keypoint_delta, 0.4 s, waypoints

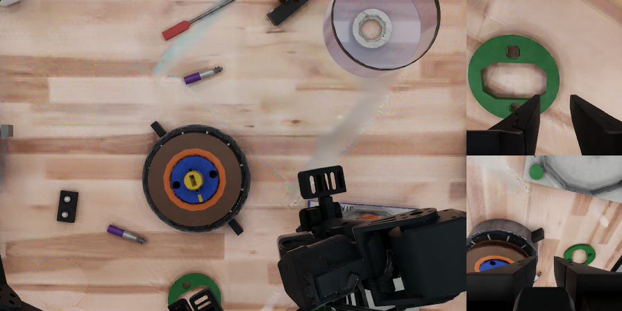R 99 676 -110, -32 94 -9, 16 -4 -99, 16. L -98 803 -259, 0 100 -1, -87 0 -49, 22. Camera 856, 0 100 0, 100 0 0

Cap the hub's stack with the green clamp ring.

R500500499501499496499500505 L499503494504501506497501500
